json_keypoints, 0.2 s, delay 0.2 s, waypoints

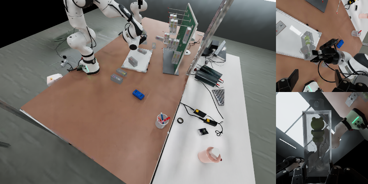R 293 -39 364, -35 93 7, -63 -18 -76, 46. L 268 36 521, 31 -55 -77, 51 -59 63, 76. Camera 851 -1152 876, -24 55 -80, 88 47 6
{"right": {"points": [335.6, -151.2, 355.1, 314.1, -33.4, 388.8, 272.6, -45.1, 338.7]}, "left": {"points": [230.3, 102.4, 614.4, 292.0, 7.8, 551.5, 243.5, 64.8, 491.5]}}

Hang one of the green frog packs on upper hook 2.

{"right": {"points": [327.0, -136.5, 361.9, 289.4, -41.5, 426.2, 274.5, -36.7, 404.9]}, "left": {"points": [231.3, 102.2, 614.9, 292.7, 7.3, 552.4, 244.3, 63.8, 492.3]}}
